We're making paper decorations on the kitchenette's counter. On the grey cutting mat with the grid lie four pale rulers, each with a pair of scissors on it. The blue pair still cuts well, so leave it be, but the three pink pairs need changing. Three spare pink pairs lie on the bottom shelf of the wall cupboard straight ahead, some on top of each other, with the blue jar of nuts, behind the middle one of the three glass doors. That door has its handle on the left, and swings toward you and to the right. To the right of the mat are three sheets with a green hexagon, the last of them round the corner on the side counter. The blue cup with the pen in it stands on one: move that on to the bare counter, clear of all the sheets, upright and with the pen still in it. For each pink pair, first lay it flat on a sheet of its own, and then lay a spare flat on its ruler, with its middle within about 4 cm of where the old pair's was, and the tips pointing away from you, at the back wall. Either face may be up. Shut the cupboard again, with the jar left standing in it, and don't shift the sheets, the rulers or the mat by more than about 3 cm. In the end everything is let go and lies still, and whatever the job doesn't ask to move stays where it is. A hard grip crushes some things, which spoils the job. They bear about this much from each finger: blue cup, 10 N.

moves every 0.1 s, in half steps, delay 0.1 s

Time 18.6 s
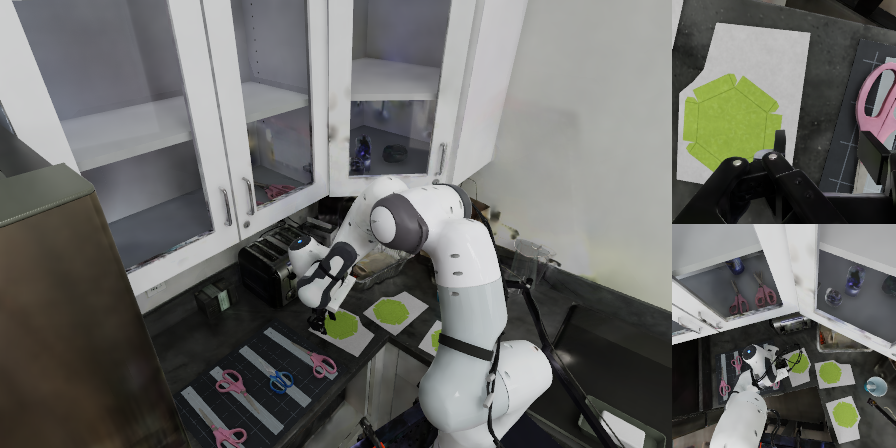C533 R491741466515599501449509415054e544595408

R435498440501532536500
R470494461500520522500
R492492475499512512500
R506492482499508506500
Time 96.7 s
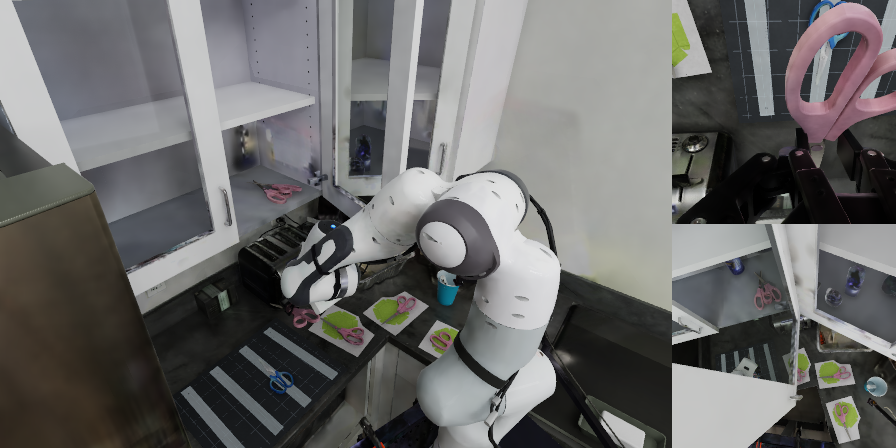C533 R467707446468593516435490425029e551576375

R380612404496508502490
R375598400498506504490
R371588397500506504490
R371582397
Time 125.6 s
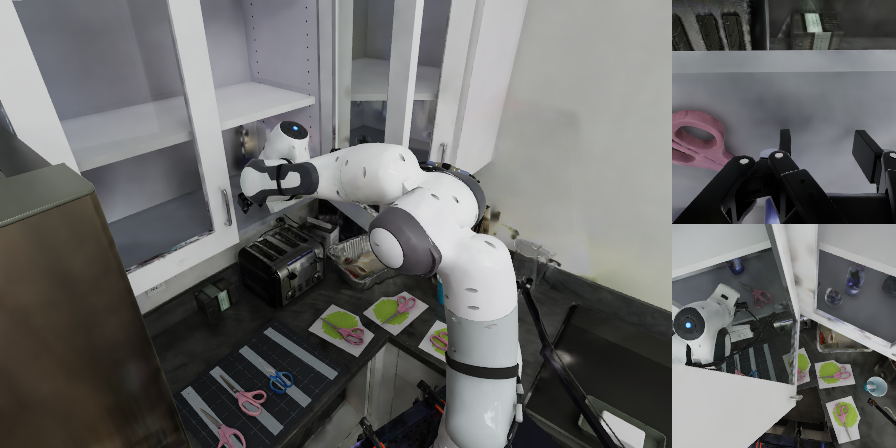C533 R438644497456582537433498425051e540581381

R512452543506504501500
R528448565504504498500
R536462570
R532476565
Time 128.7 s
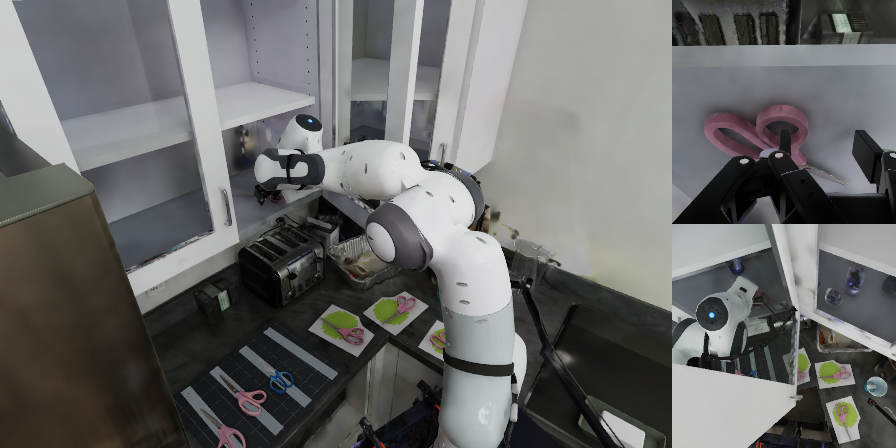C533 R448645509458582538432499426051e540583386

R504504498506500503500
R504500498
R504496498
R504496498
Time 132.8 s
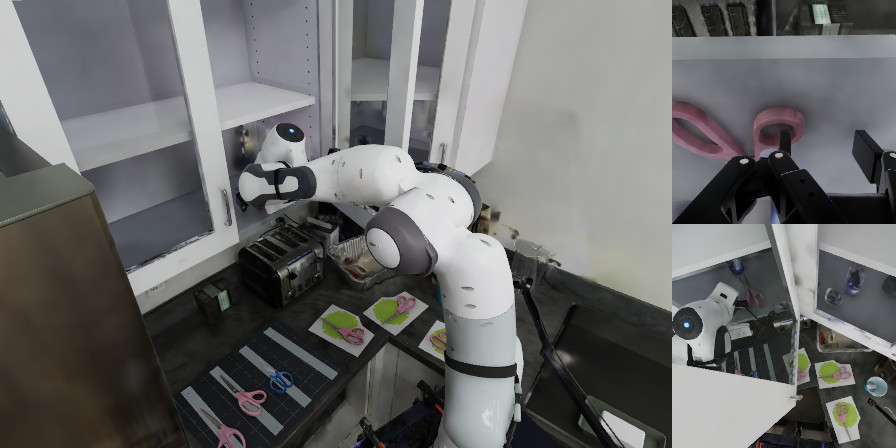C533 R438643501457581540433501426051e539582383

R541448580498472502506
R529460575498472502505
R512472563498476504500
R490480539500482504500
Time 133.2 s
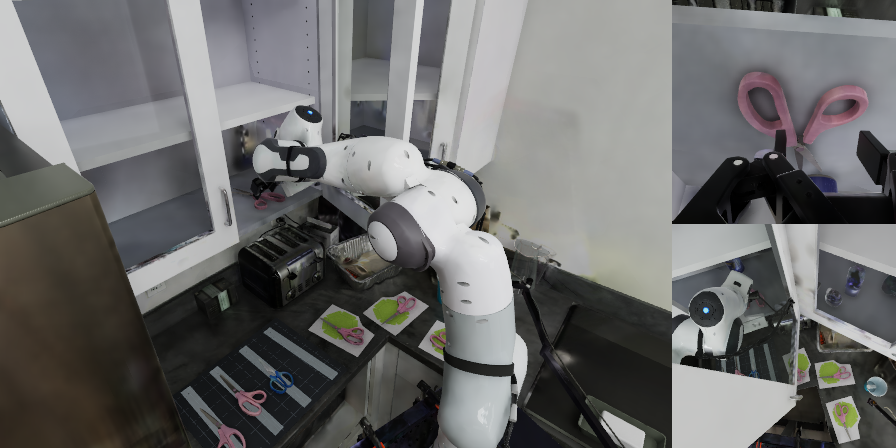C533 R447638511455582535440501420057e540583387

R478484522500486504500
R473484510500488504500
R475482506499490506500
R481480506499492506500
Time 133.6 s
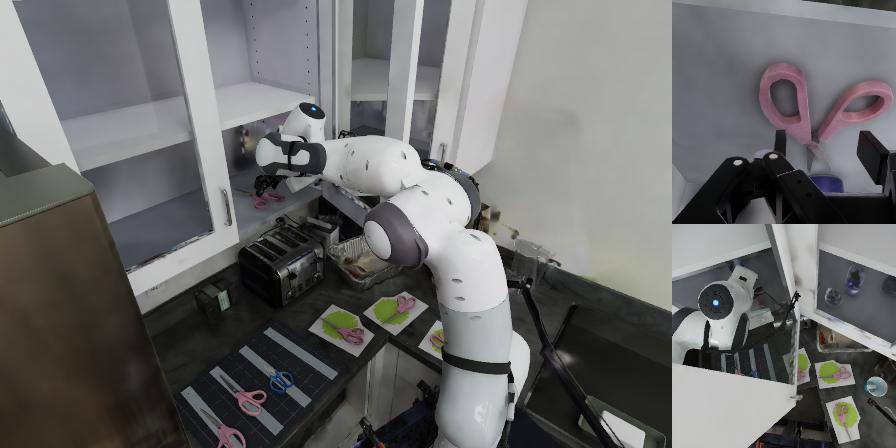C533 R446639513454582535442502419058e539584389

R485480507499492506500
R491482507500494504500
R493488505
R496496504
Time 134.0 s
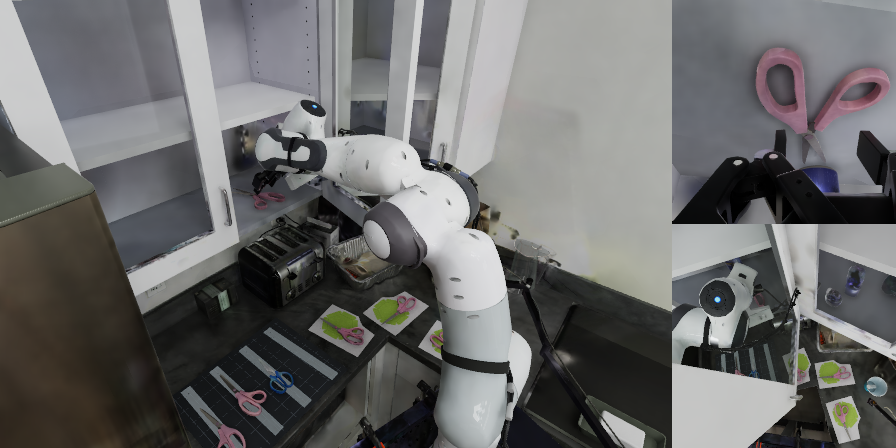C533 R445636513452581533444500417058e539585390

R496500500
R498504500
hold
hold
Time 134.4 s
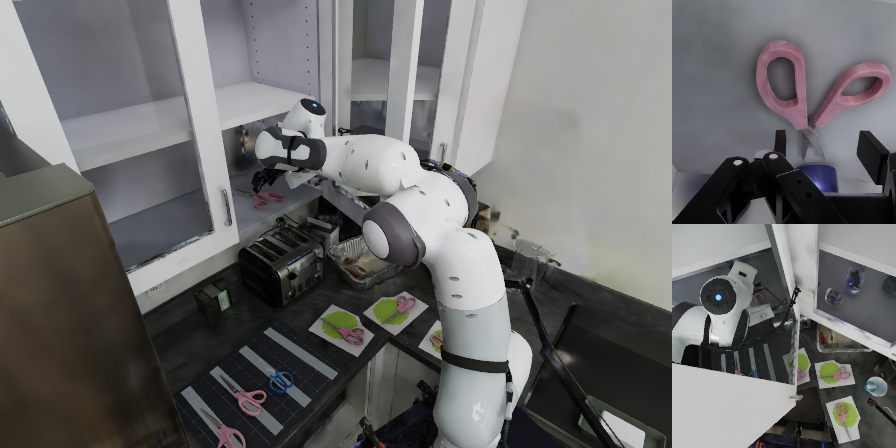C533 R444636514451581533445500417058e538586391

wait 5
R485510511
R468524523
R457540530
R453554534
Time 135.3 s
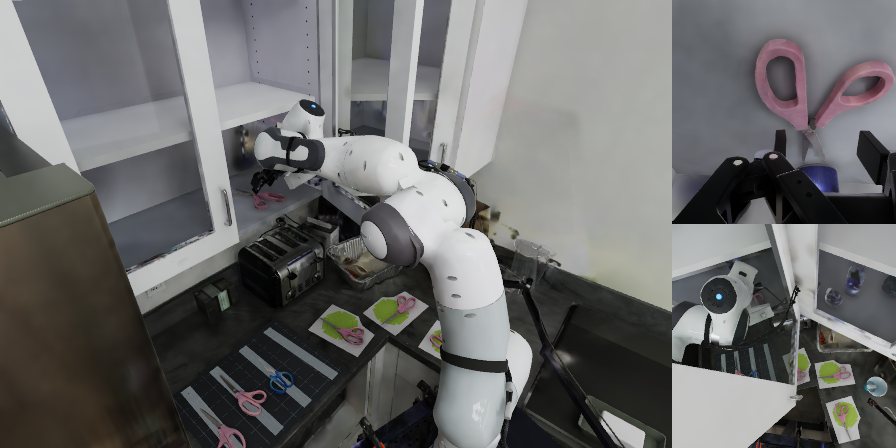C533 R442638515451581532445500417058e537587393

R461550532
R469540529
R480518522
R487512515
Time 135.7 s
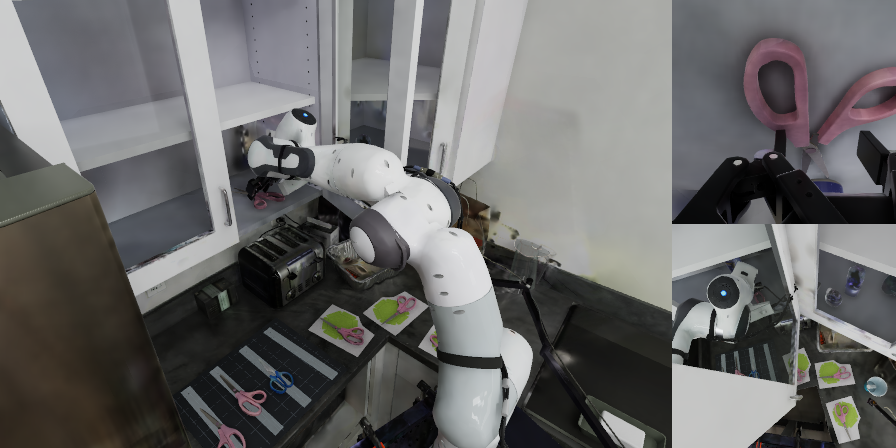C533 R438644518452581532445500416058e533591396

R491512509
R491512507
R493512507
R493512507
R493512507500504502460
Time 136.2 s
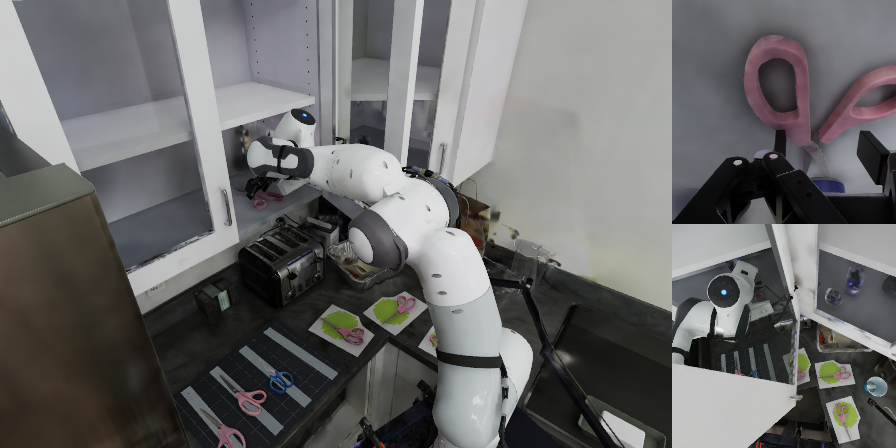C533 R437644518451581532445500417058e533592397

R493512505500502500460
R496514502498502500460
R496516496498502500460
R495518493496502500464
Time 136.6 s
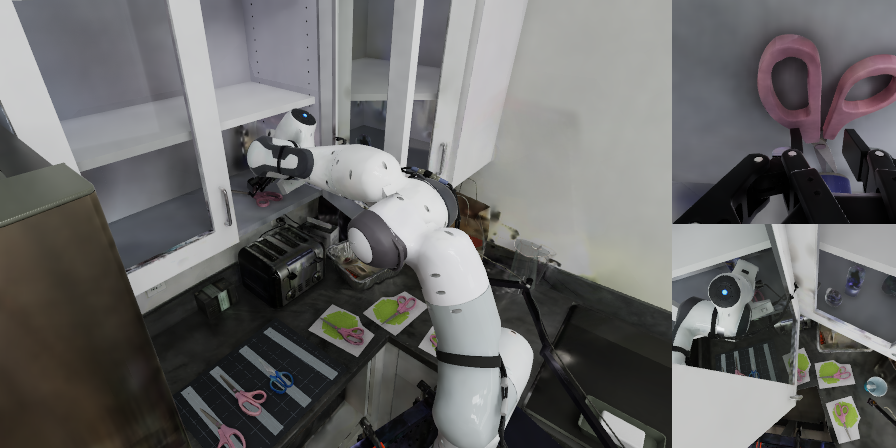C533 R437643520451580534444501417028e533592397

R497520492496500498472
R511504491496502498481
R521490486496502498490
R539476474
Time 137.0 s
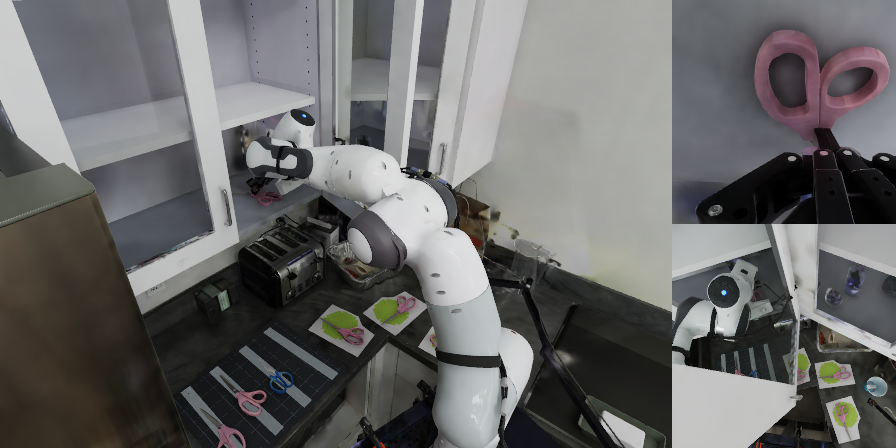C533 R436643519450580534444500417000e533592397

R556462461
R562458456
R567454454
R556456461
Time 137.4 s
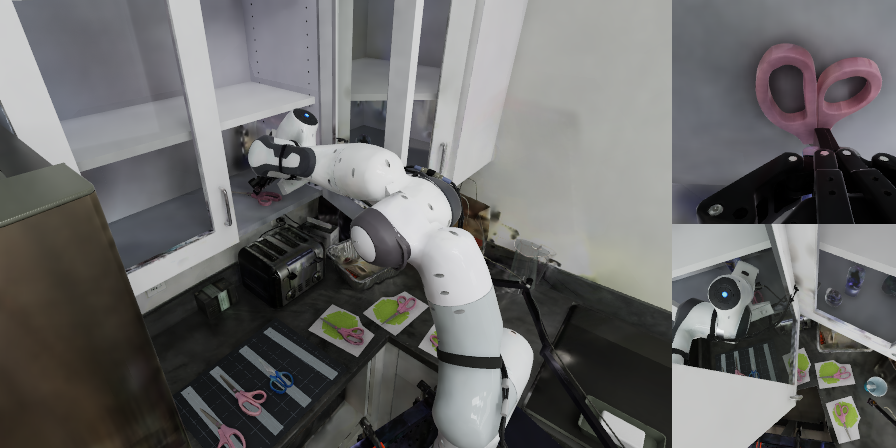C533 R439642517450580533443499418000e534590395

R547464466
R539470474
R532474477503498494500
R530474481503498494500
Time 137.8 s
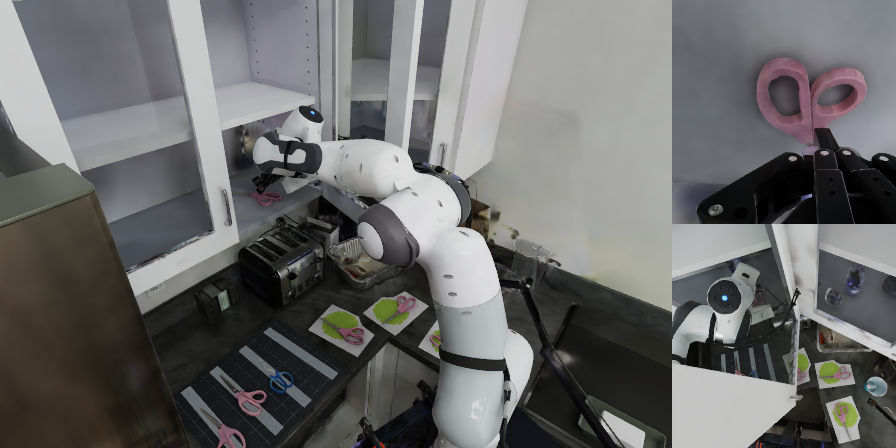C533 R441641516450580532443497418000e537587393

R528472483503498494500
R524472482
R517476486
R511486489
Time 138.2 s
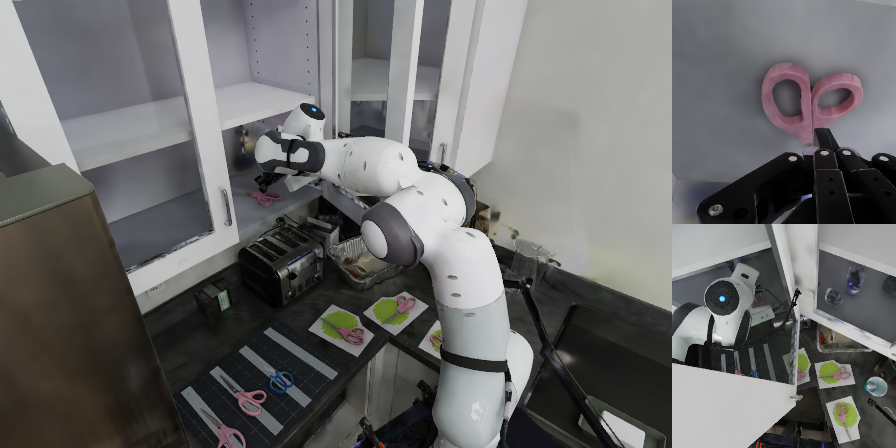C533 R445638514451581533444500417000e539586392

R504496496
R498504502
R495506506
R495504506
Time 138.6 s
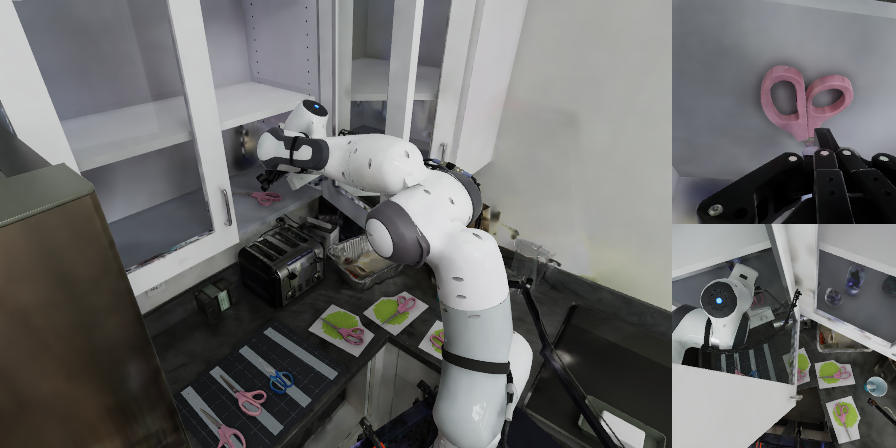C533 R446637512452581532444500417000e540584390

R495502508
R495500508
R495500508
R495500508
R495500508
R495498508
R495498508
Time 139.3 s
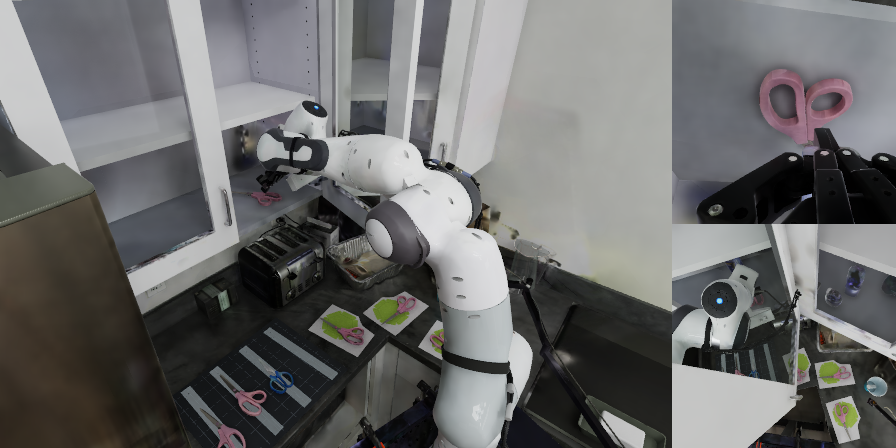C533 R446638512452582532444500417000e540584390

R495496508
R495496508
R497496506
R498498504
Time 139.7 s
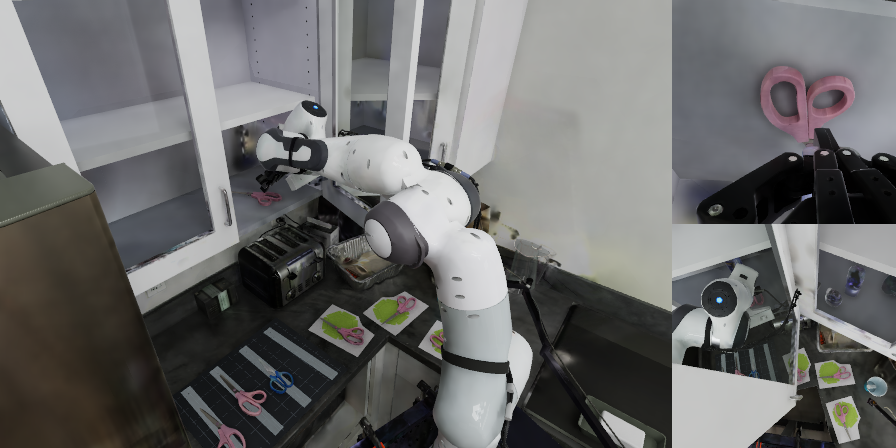C533 R445637513452581533444500417000e539585391

hold
hold
hold
hold
R493502505500496500540
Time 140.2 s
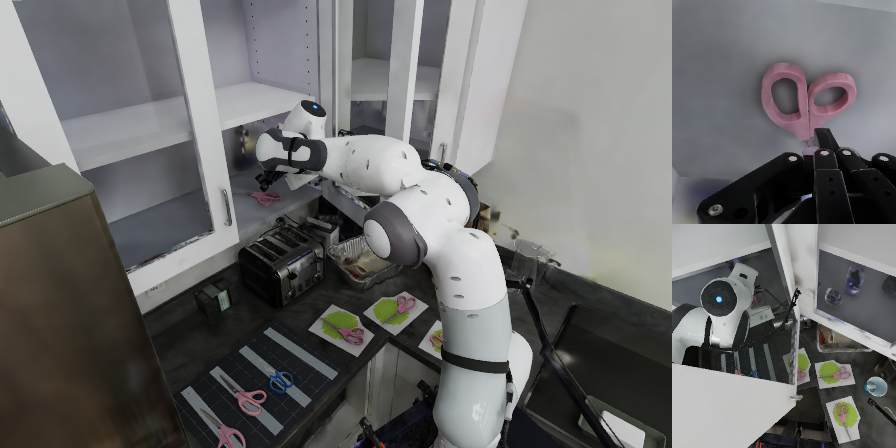C533 R445637513452581533444500417000e539585391

R485504513500490500540
R478508518500486500540
R474510520500482500540
R457518530498474502538
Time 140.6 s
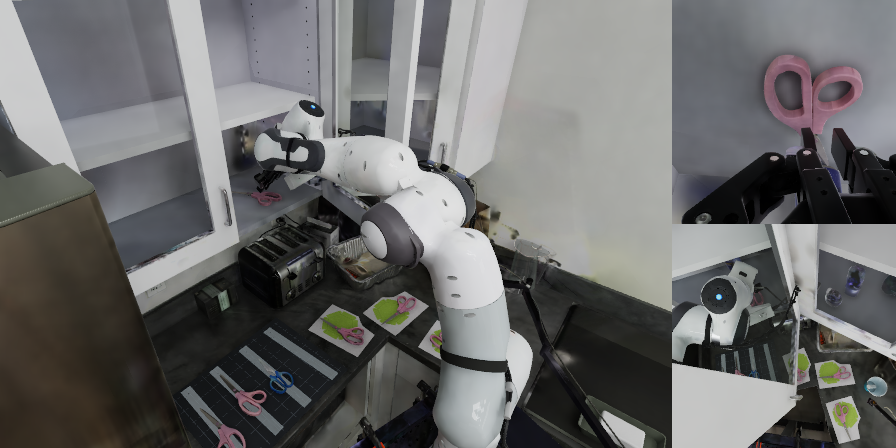C533 R443638516452581533446502416028e537588394

R440522539496466504530
R440528537496470504521
R449534533497476506513
R460530522497484506500
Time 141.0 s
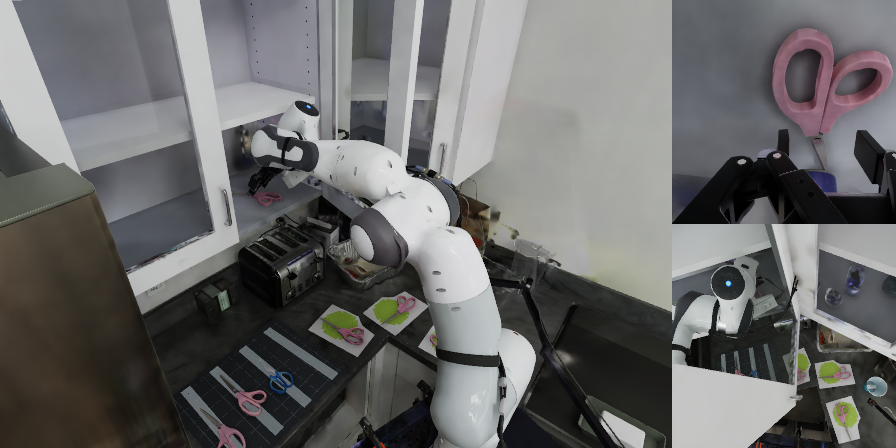C533 R437642521450582528455502411058e533594400

R469522509497488506500
R478506500495490506500
R484496495495490508500
R491492491495492508500
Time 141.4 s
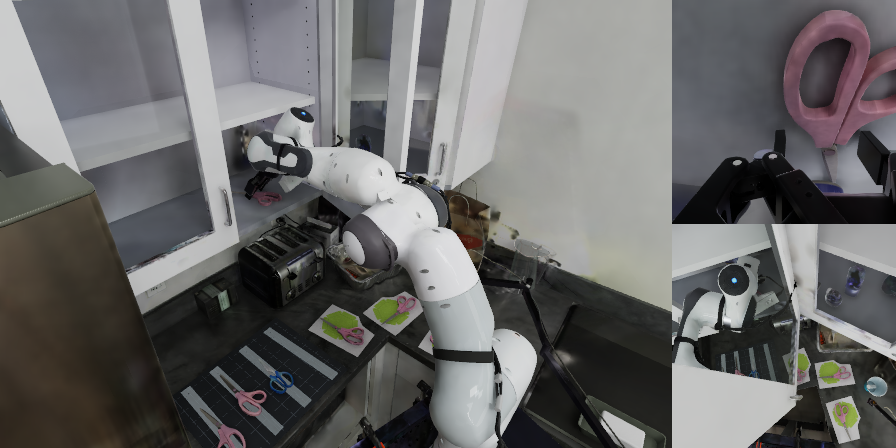C533 R434646523449582527456503410058e530599404

R495494491495492506500
R495494489495492506500
R495494489495492506500
R497496492495492506500
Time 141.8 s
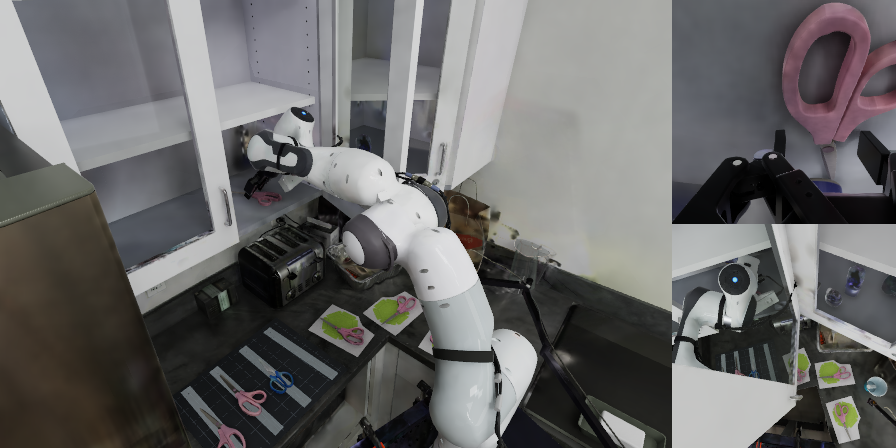C533 R433645522448581526458501409058e531599404

R499496494498494504500
hold
hold
hold
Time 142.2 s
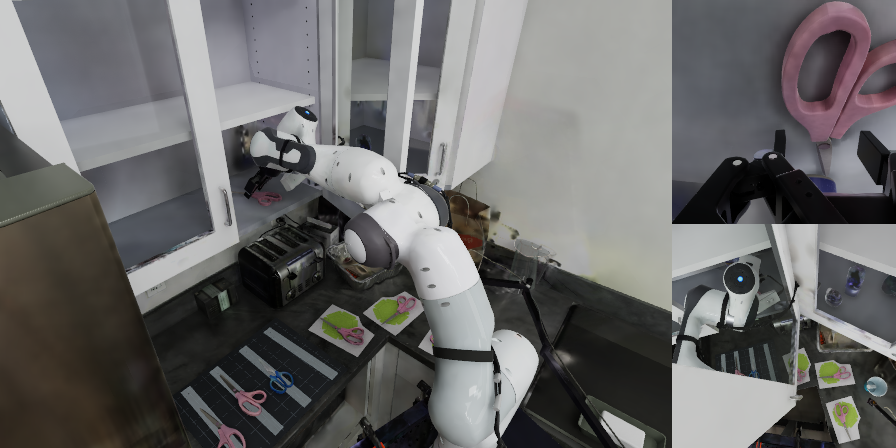C533 R433645522446581524460500408058e531599405

hold
hold
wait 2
R505502494500502498492
R507504491500502498492
